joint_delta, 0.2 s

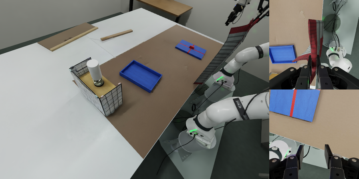R joints -17 -35 -10 -125 -6 90 -45, 311 -571 327, 0 0 -100, 34 -94 0, 40. L joints -30 -20 -23 -75 -3 59 36, 184 86 551, 10 1 -100, -99 -4 -10, 12. Camera 264 981 717, 32 -49 -81, -74 -66 11

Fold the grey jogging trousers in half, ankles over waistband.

L498489506501480485494488
